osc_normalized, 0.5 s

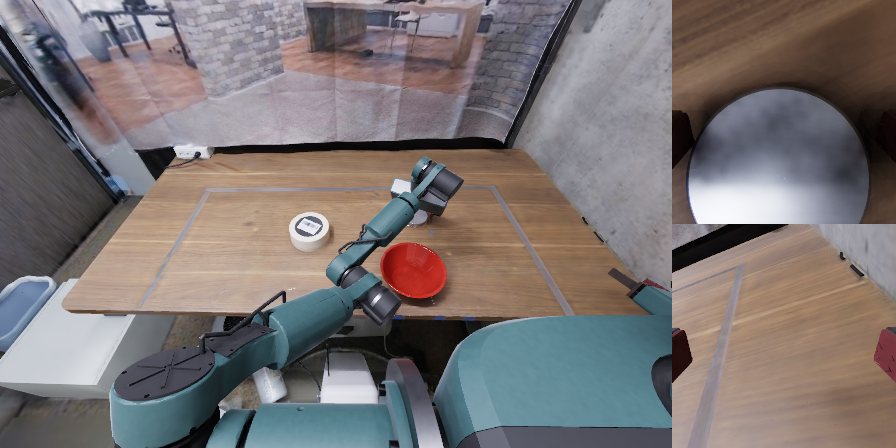R 325 -410 88, 94 2 -35, -9 -95 -31, 86. L 618 4 24, 43 -23 -88, -46 -89 1, 86. Camera 0 247 624, 68 2 -73, 1 -100 -2

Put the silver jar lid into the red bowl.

[0.000, 0.000, 0.000, 0.000, 0.000, 0.000, -1.00, -0.082, 0.045, -0.014, 0.000, 0.000, 0.000, -1.00]
